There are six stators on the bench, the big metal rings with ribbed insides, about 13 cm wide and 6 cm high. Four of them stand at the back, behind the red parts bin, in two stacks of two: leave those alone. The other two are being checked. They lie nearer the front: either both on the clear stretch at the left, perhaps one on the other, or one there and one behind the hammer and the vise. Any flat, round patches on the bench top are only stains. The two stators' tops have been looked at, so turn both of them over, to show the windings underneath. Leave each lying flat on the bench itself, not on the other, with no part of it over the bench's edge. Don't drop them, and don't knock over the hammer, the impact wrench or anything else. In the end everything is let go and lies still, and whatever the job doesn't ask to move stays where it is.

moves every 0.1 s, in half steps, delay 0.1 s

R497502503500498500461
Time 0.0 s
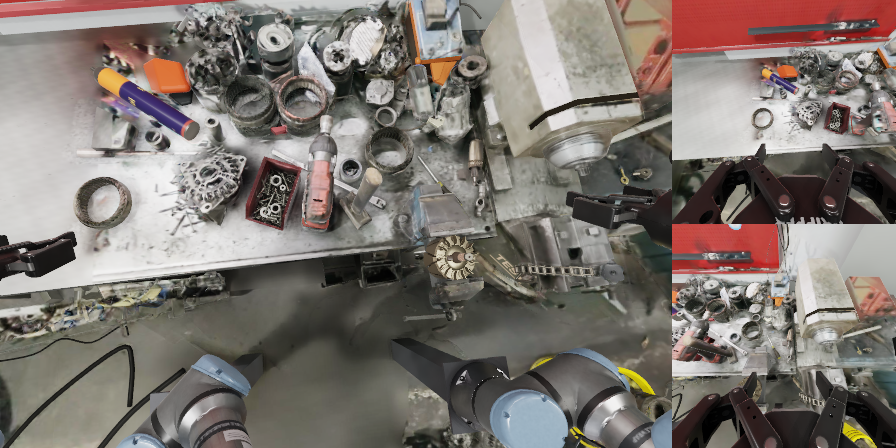C578 R600626287494587549599502510087 L401630270498588548600499505088

R494504507500494500461
R482512520499484498461
R472520533499474498490
R453534555499456496474
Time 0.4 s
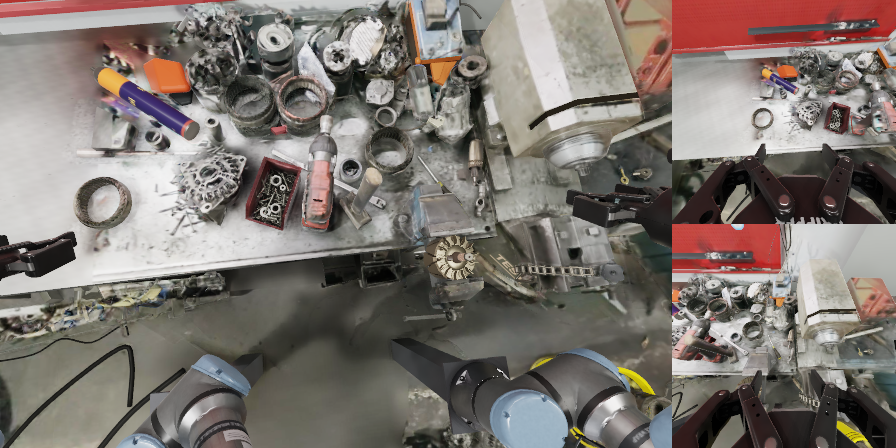C578 R599627288492587549599501514061 L401630270498588548600499505088

R436544573499442496488
R418556593499426496500
R405566607500414494500
R396572618500404494500
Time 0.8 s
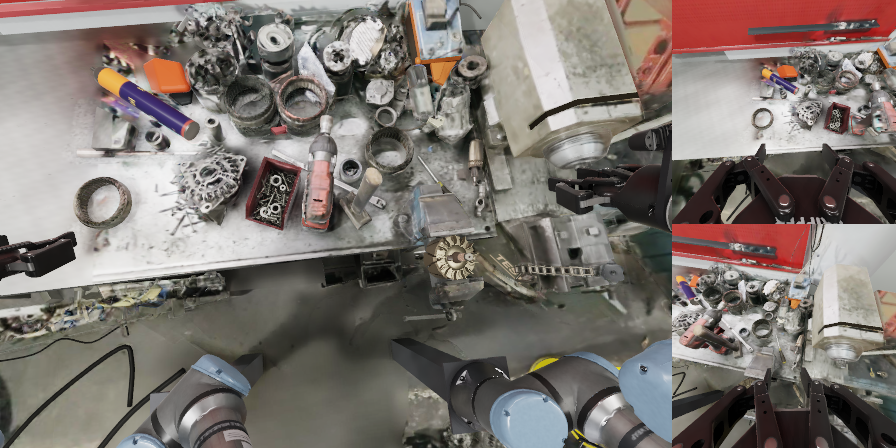C578 R591633297481588544592500539049 L401630270498588548600499505088

R390572625500398496500
R389576628500396496500
R388576630500394496500
R386578631500394496500
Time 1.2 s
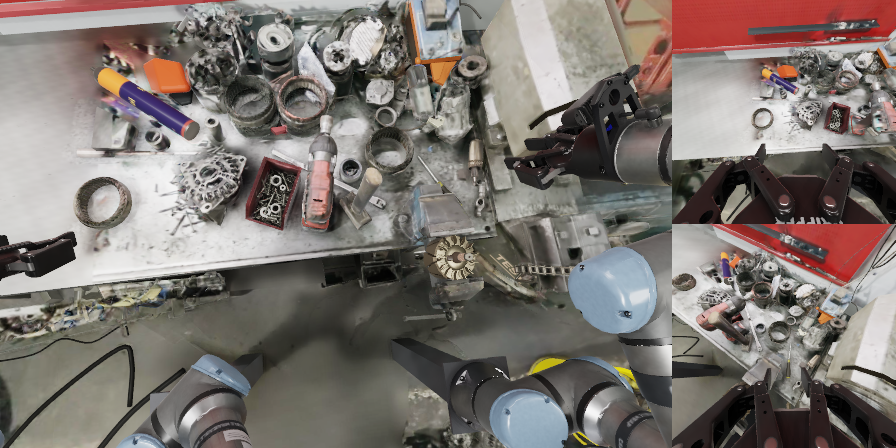C578 R578642312467589533568498573049 L401630270498588548600499505088

R386578631500394494500
R386580631500394494500
R388580630500394494500
R388586626498394494500
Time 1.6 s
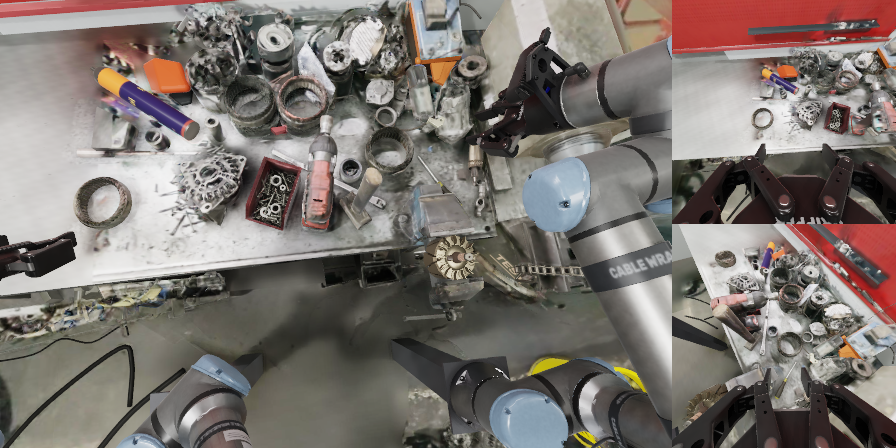C578 R564651328459590516530497595049 L401630270498588548600499505088

R391590623498396494500
R400604613498400494500
R409618603499404496500
R423638588499410496500
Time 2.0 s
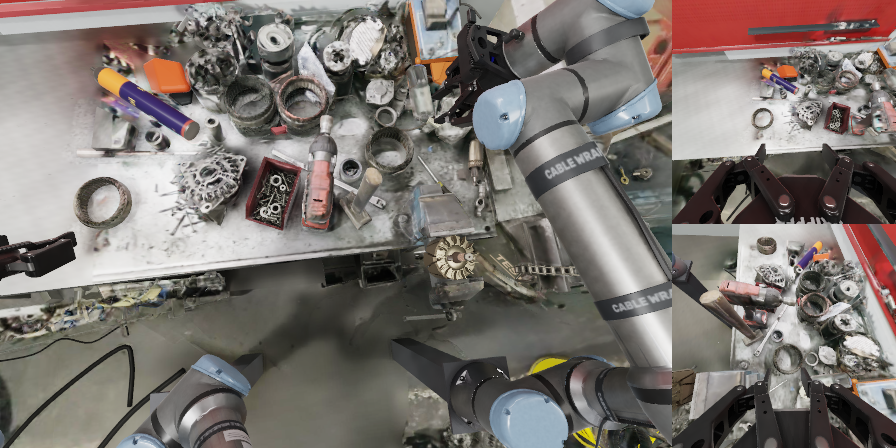C578 R552662342458591497487497599049 L401630270498588548600499505088

R433654576499414496500
R443668563499420496500
R451678556499424496500
R458676547499430496500
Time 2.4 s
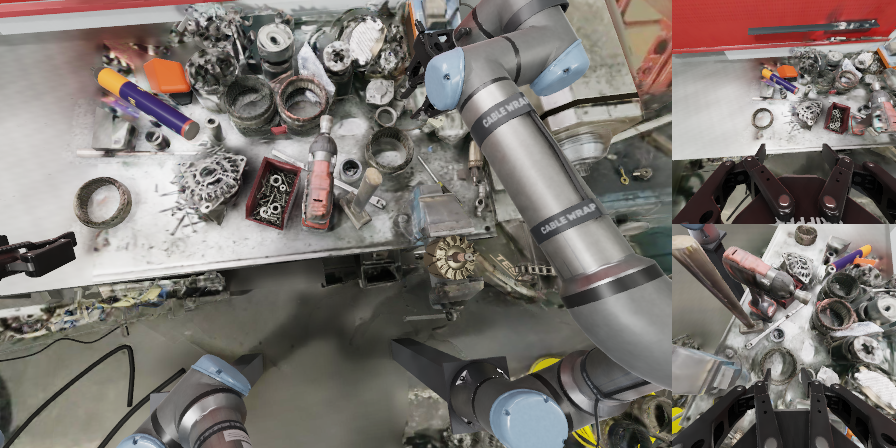C578 R544680351464591483454498589049 L401630270498588548600499505088

R463670543499434496500
R469646536499444496500
R475624529499454496500
R480592521499466498500
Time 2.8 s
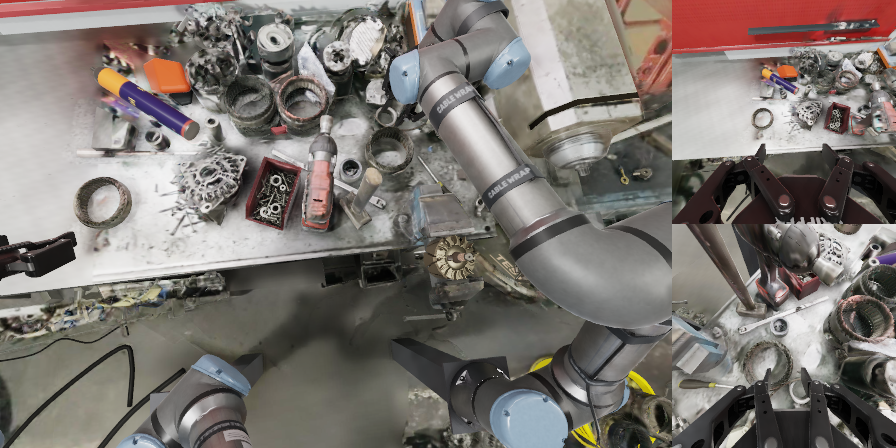C578 R540700356471592474432500574049 L401630270498588548600499505088

R486564514499476498500
R493540509500486500500
R496524506500492500500
R497512503
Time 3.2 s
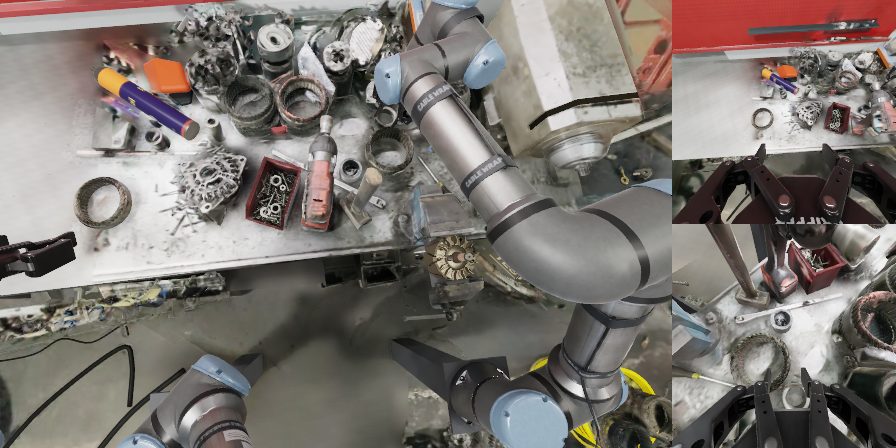C578 R538707358474592471426500567049 L401630270498588548600499505088

R499506503
R499504503
hold
hold
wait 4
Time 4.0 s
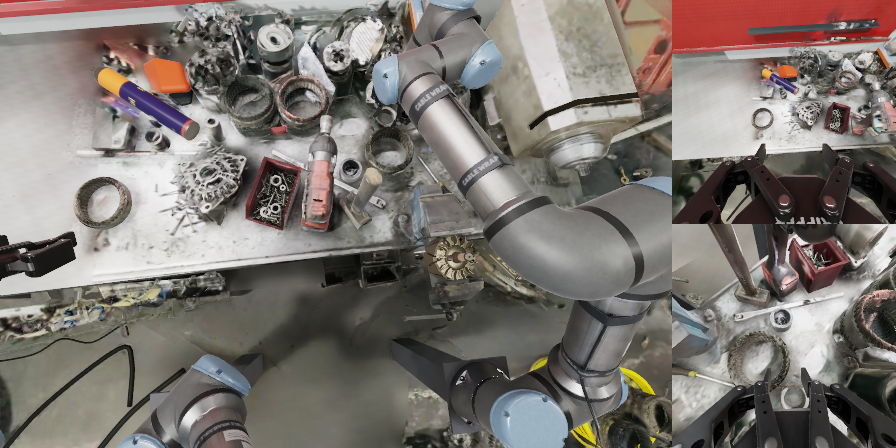C578 R538708358474592471425500566049 L401630270498588548600499505088

R499504498
R499508496
R493524492
R490540487501500497500
R484558482
R482572477
R480576476
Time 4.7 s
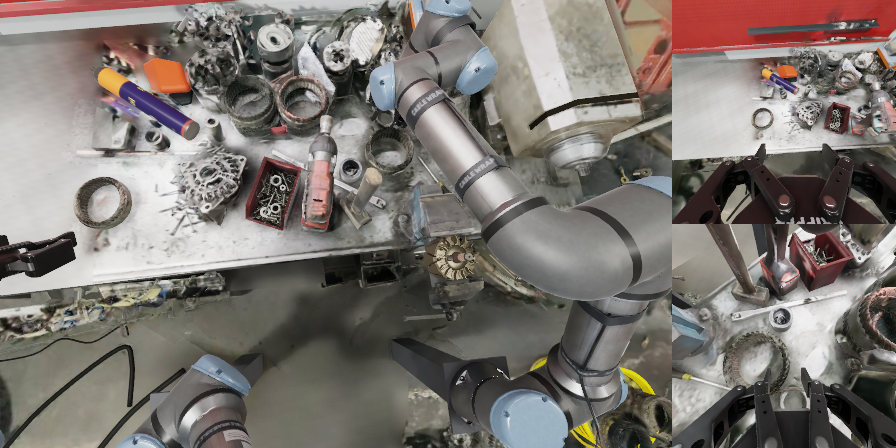C578 R537713357475592471425500566049 L401630270498588548600499505088

R482578475
R482572477
R485566478
R489550483
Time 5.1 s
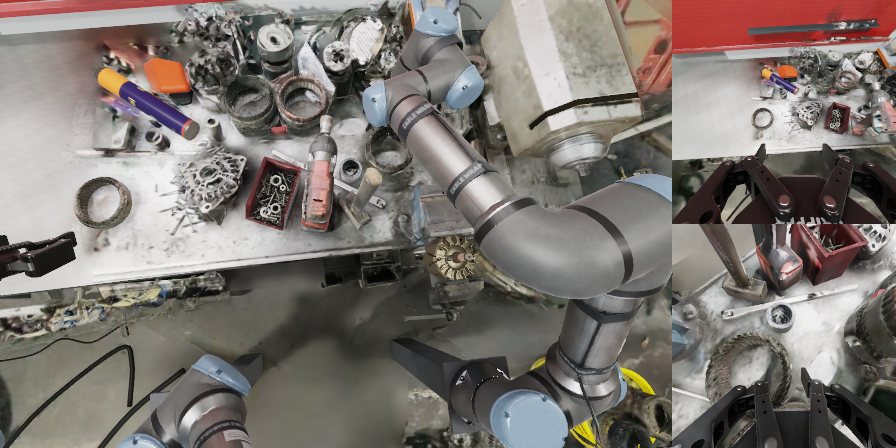C578 R534721354475592471425500566049 L401630270498588548600499505088

R490538487
R494524490500500500478
R497514493498500501478
R498506494498500501465
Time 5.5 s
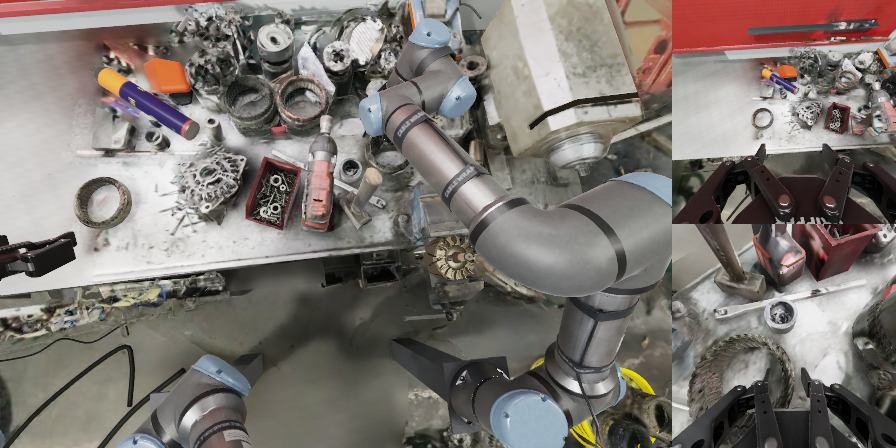C578 R533726353475593471425500566049 L401630270498588548600499505088

R499502496498500501465
R499500498500500500464
R501498497500500500474
R502498499500500500483
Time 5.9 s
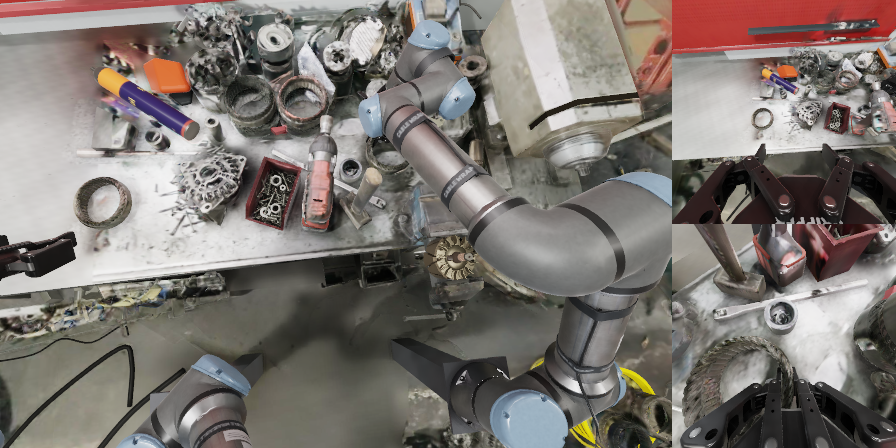C578 R533726353475592471425500566018 L401630270498588548600499505088

R502498499500500500483
R501498497500500500483
hold
R501496497
R501492497
R499480498
R499466498
R497438497501498502490
R493410498503496503490
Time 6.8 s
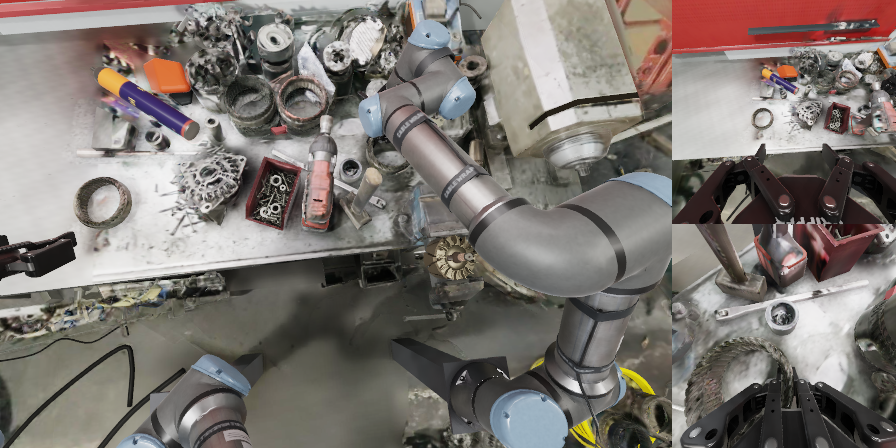C578 R533724352475592471425501566017 L401630270498588548600499505088

R485376495506494504490
R479350491509490505490
R473326487511488506490
R470310484512486508490
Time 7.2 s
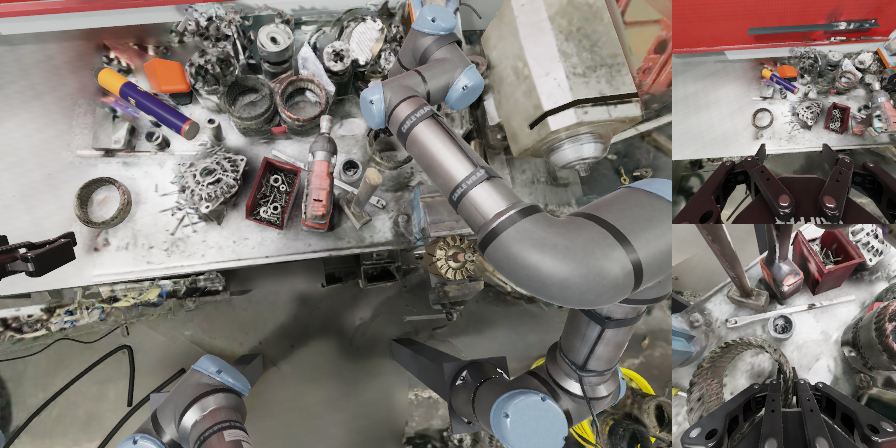C578 R532710352475593472423498564017 L401630270498588548600499505088

R467298483513484510490
R467294481514482509490
R463292478515482511490
R460292475515480511490
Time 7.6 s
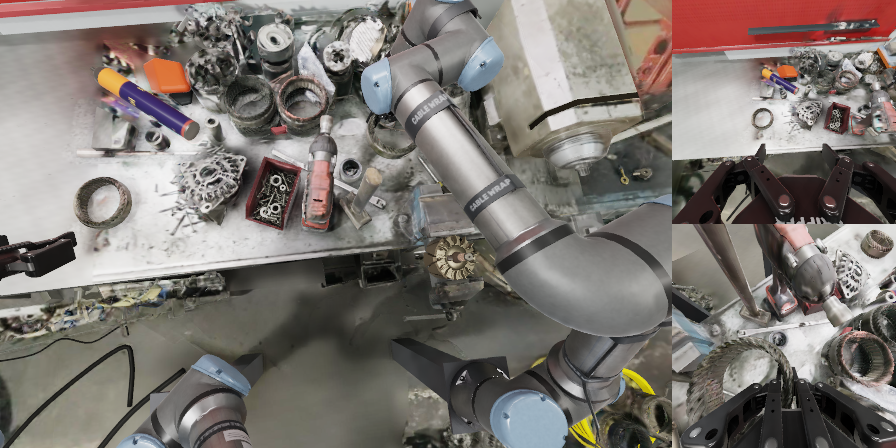C578 R528688350474593475419493558017 L401630270498588548600499505088

R446298466519476514490
R432304458521472515490
R408318446526464518490 L500502504499502496461
R391328436531460520490 L501504508497502493461
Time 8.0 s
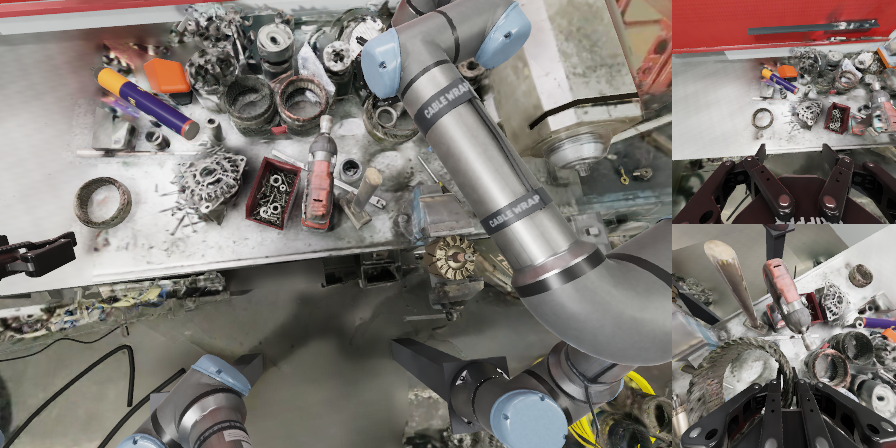C578 R521665346471593479414484548017 L401630270498588548600499505088

R374338425535454523490 L500512522494506479461
R365344420538450526490 L499520535491510467490
R361348415539448528490 L499530556486514449468
R360350411539448528490 L496540572482520434483
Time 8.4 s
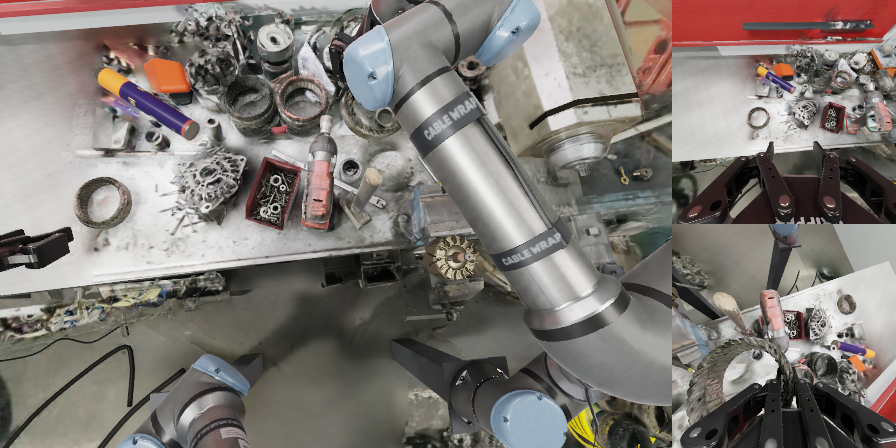C578 R506646338466593486409471528017 L401632273508589545599490502050

R360352411539448528490 L498546587479522420500
R361354411539448528490 L497550596478524412500
R362368413541446529490 L495552601476526406500
R365382414541446529490 L494552604475526404500
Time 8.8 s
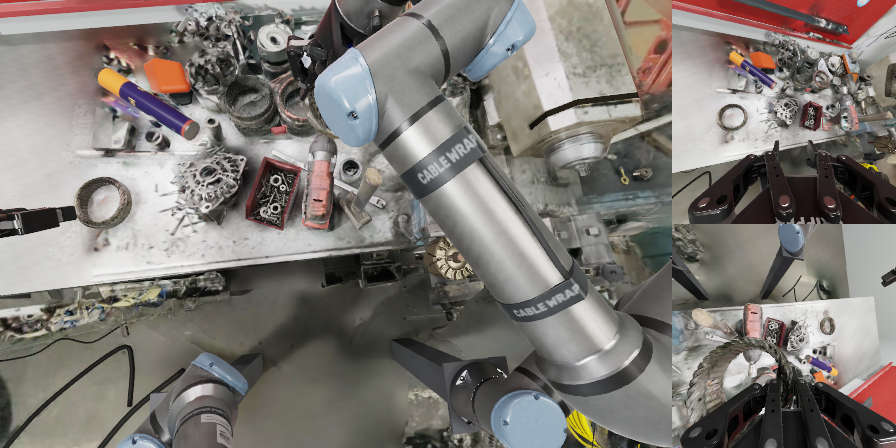C578 R489630327458591492409458502017 L401638284541584535590458495048

R370420420544442530490 L494552604475526404500
R373454428545440532490 L494552605475526404500
R376502437545438532490 L494552605474526403500
R379538445547436533490 L493552606474528403500
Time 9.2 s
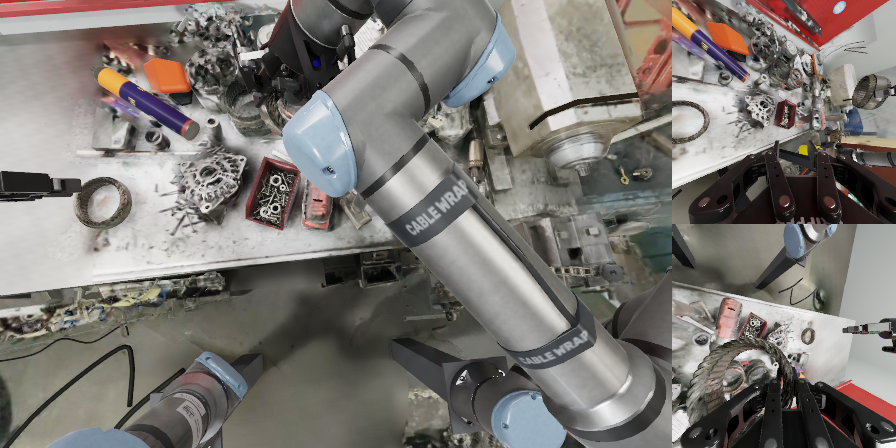C578 R473622319449586497418450473017 L400644296575563520566425492048

R384564451548434535490 L493554606474528403500
R387580454550434534490 L491554607474528403500
R389590458550432534490 L493552606474526403500
R391596459550432534490 L492550604474526403500
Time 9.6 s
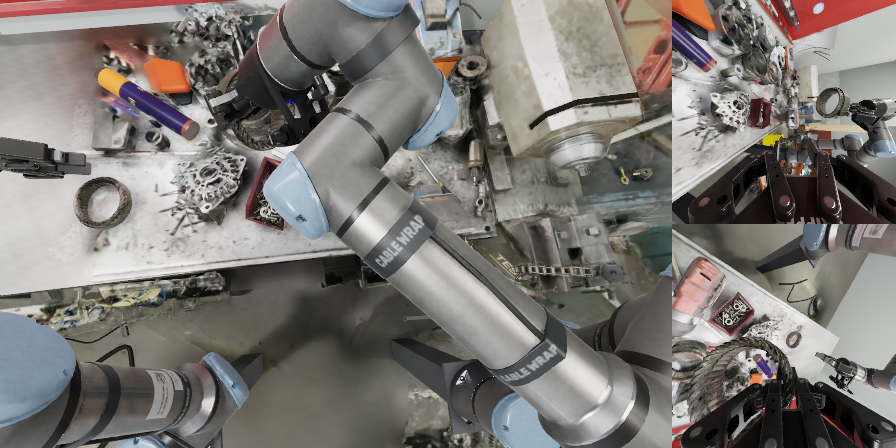C578 R458630313438578498437448442017 L399650308595529504530405496048

R391606464550432534490 L503542594475526404500
R392610467550432534490 L512532584474526407500
R394610471550434534490 L524518561477524414500
R396610472547434533490 L535506544479520425500
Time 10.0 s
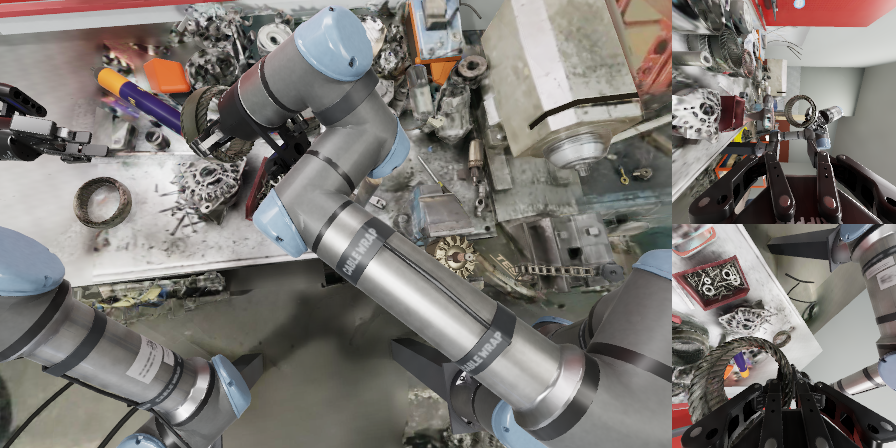C578 R445644309429570494464456418016 L400655319599490492491401505048

R398600476545440532490 L532500526484516442500
R401592477541444529490 L529496514488510458500
R410574480533454524490 L520496507492506475500
R420560482527462519490 L512496504496504484500
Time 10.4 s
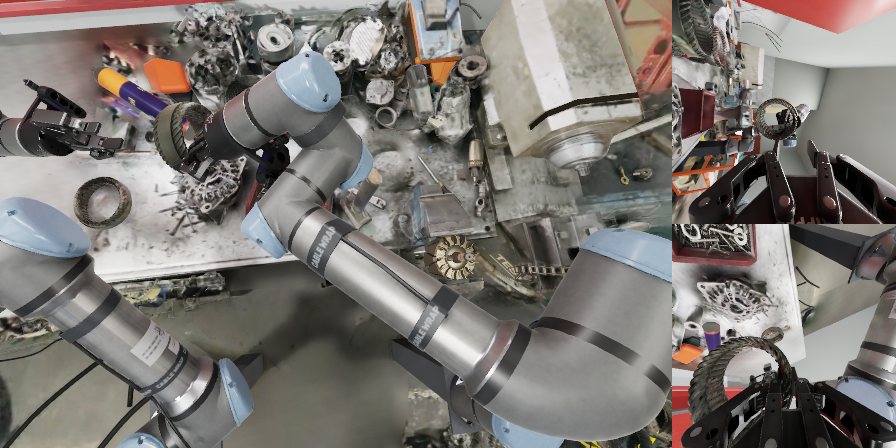C578 R433656307423563487490469405016 L404655322594467487468406513048

R437538488519474516490 L507498502499502492500
R454522492513482512490
R472510494509490507490
R483502496506494504490
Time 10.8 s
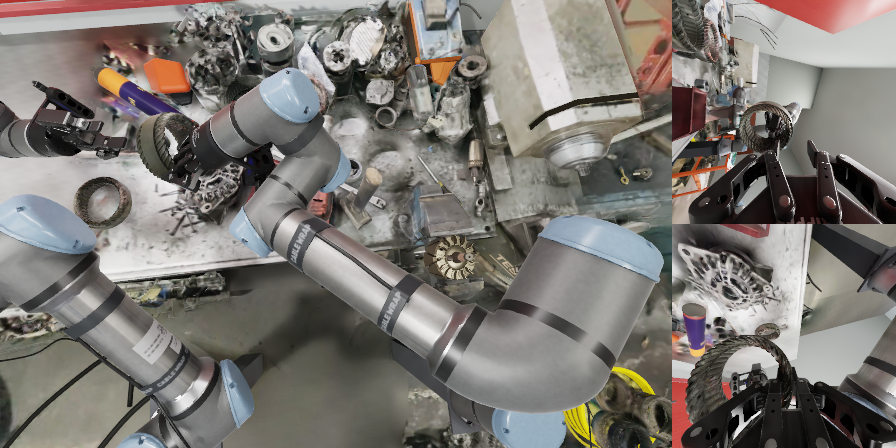C578 R426662305421560484502476403016 L405655322592464487466407513048

R490496497
R496494500
R497494499
R498494501
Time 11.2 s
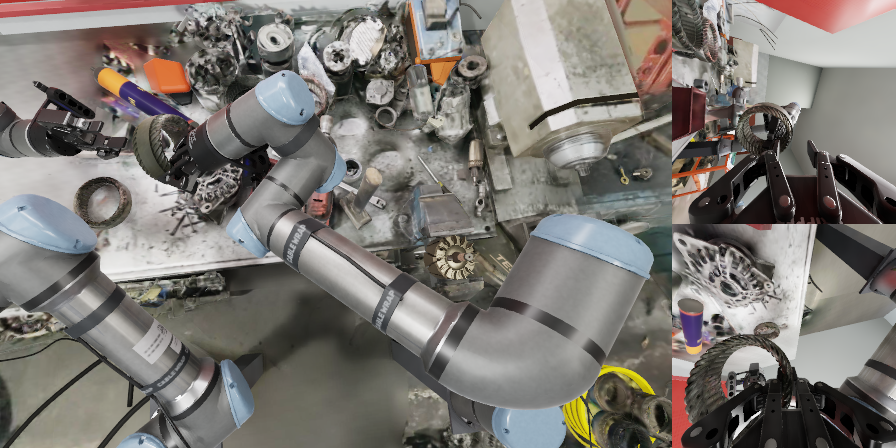C578 R425662305421559484503477403016 L405655322592464487465407513048

R500494500
R500494500
R500492500
R500492500
R500492500 L504500500
R500492500 L508500499
R500492500 L526498494499502498500
R500492500 L539496491500502496500
R500492500 L557490486
R500494500 L571484483502502495500
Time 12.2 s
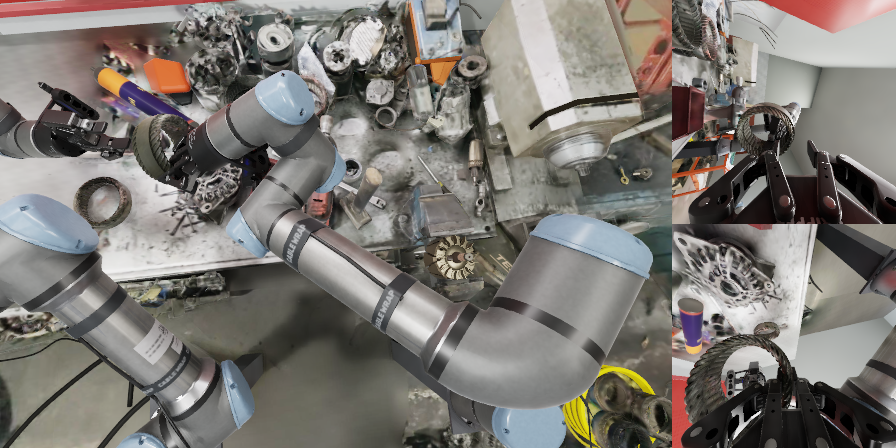C578 R425662305421559484503477403016 L408655322592462486464408514048

R500494500 L575478483
R500496500 L578474484
L570474487
L562474488
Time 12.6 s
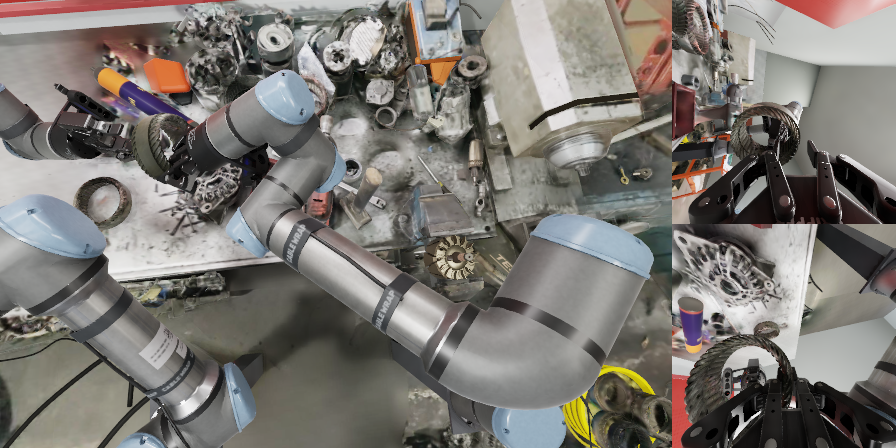C578 R425662305421559484503478403016 L417653320591461486463408514048

L548478492
L536484492
L522488496
L514492497
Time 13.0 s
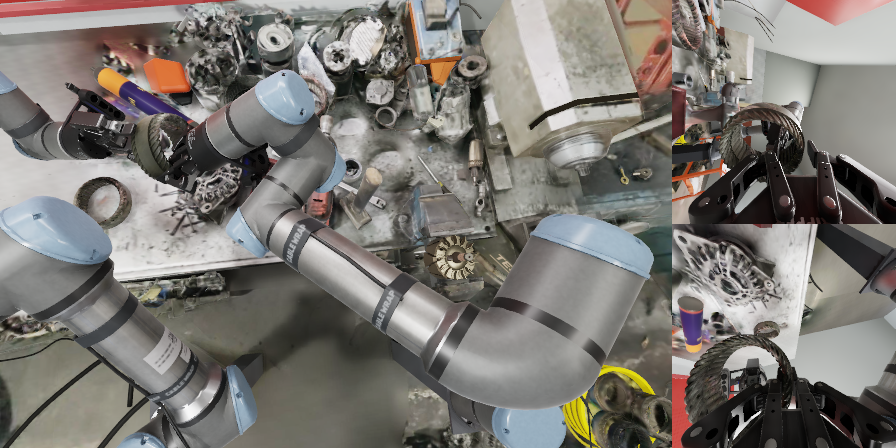C578 R425661305421559484504478403016 L422651319591461485463408514048

L507494497
L504496499
L504496499
L502496499
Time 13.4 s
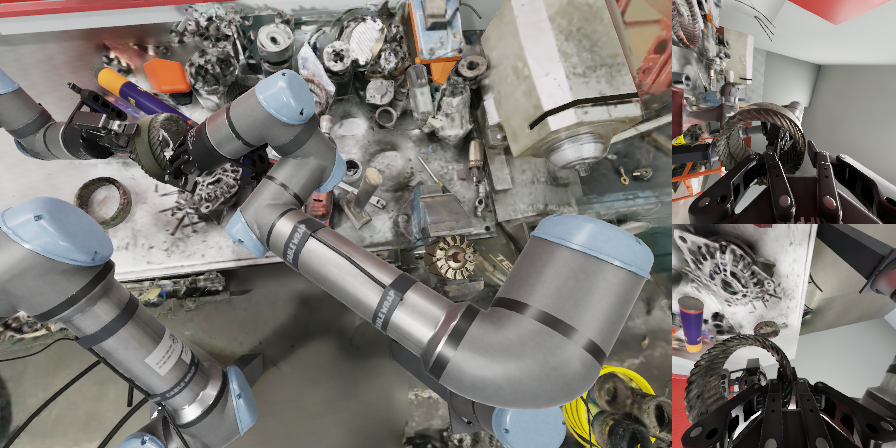C578 R425661305421559484504478403016 L423650319591461485463408514048

L502496499
L502496499
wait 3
L501498497500500500478
L499498498500500500478
L499498498499500498465
L500498500500500500465
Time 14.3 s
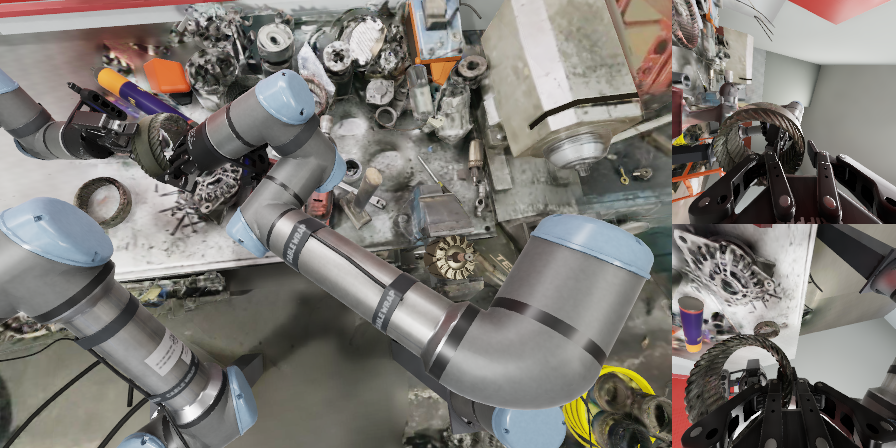C578 R425661305421559484504478403016 L423650319591461485463408513041

L500498500500500500460
L500498500500500500474
L500500500500500500479
L498498501500500500483
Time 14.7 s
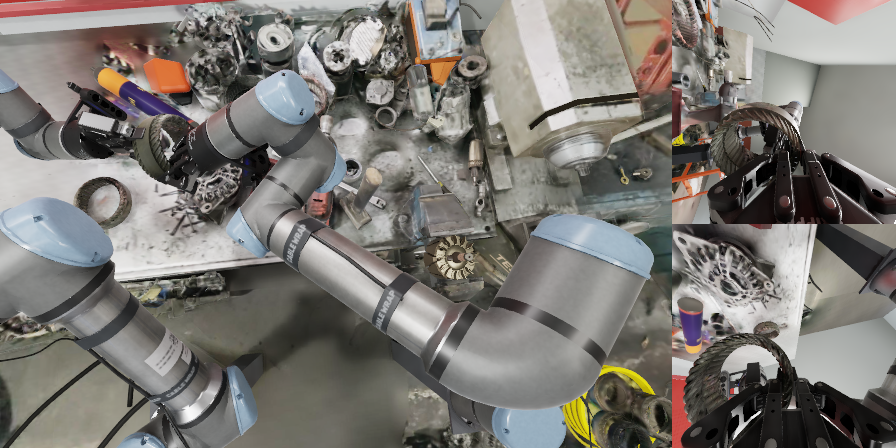C578 R425662305421559483503477403017 L423649319591461486463408514017

L498498501500500500483
L498498501500500500483
R498498501500500500532
R500498500500500500532
R500498500500500500532
